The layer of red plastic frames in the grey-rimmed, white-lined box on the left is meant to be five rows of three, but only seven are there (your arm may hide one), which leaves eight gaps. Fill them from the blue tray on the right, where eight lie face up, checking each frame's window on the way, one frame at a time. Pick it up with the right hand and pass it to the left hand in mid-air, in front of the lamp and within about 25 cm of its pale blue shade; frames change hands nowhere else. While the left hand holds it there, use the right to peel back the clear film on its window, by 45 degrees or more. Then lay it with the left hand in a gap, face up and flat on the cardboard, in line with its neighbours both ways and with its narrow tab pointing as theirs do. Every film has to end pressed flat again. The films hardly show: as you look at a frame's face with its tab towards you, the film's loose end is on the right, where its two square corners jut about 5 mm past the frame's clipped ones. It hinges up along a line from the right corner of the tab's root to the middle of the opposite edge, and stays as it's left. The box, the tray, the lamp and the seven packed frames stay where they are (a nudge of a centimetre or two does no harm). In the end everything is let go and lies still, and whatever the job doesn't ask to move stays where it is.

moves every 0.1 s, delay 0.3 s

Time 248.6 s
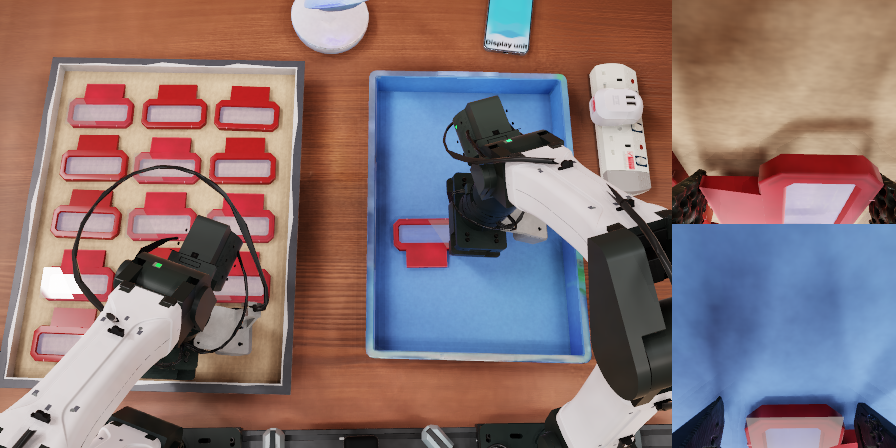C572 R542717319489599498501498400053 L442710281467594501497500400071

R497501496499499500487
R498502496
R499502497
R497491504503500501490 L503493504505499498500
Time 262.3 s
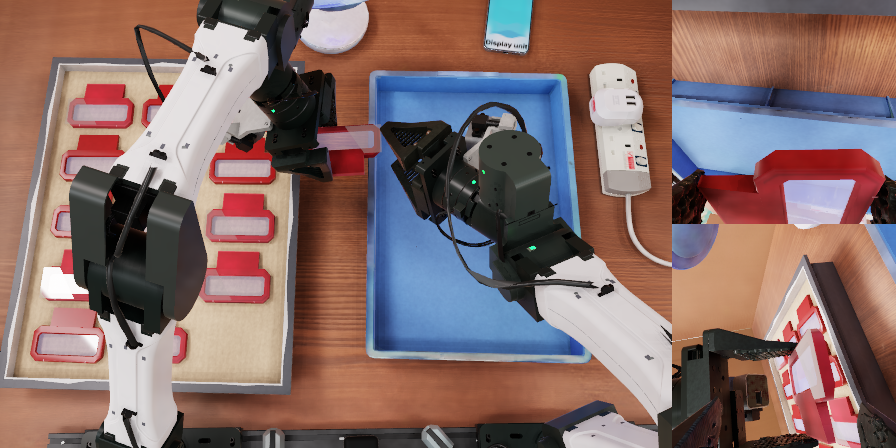C572 R515676336438541567527591470064 L497688337542589481510517598071

R501499500500501500506 L505500496
L507500495500502500490
R501500500 L507500494500503501490
L507500494
R502500500 L507500495500502500490
R502500500 L504500497
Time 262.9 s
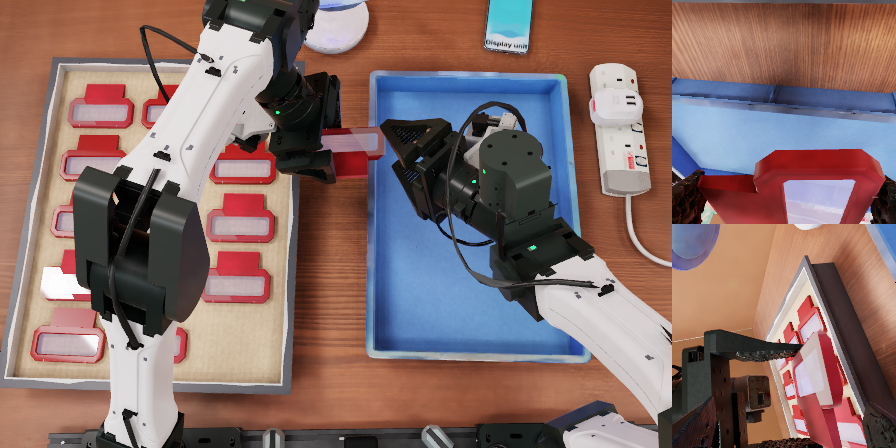C572 R515676336438541567527591470069 L499688336541589480512517598071

R502500500 L502500498
R502500501
R501500500
R501500500
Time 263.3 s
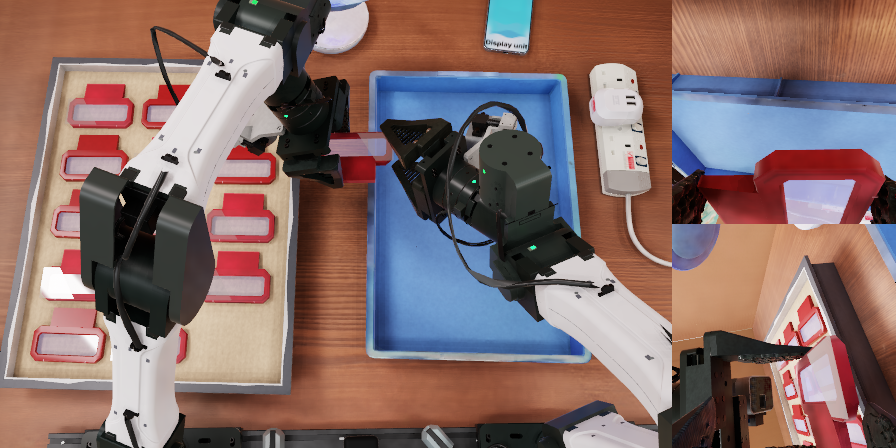C572 R515676336438541567527591470069 L501688335541589479514517598071

hold
R500499500500500500466
R500500500500500500466
R500499500501500501483
R500498500
hold
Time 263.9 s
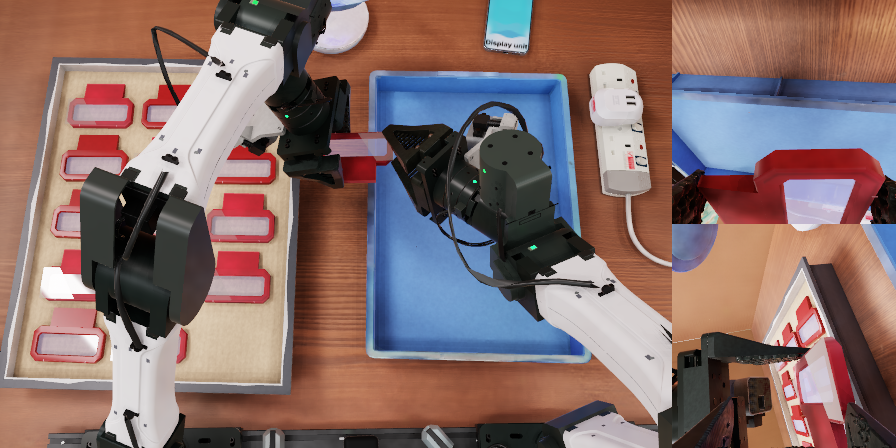C572 R516676336438542567528591469036 L501688335541589479514517598071

R500503498
R496504496
R492504494
R493503494499500500491
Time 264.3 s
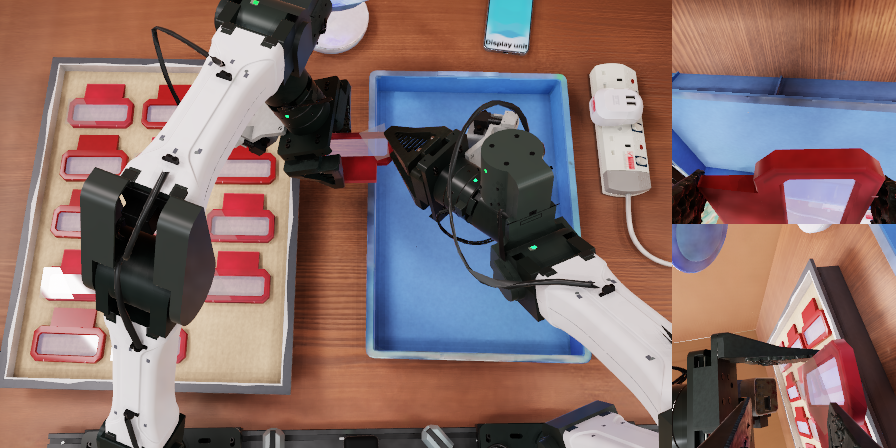C572 R516675337438540568527592471036 L501688335541589479514517598071

R494503494499499499491
R496500492499499499485
R498497489499499499489
R499496489499499499487
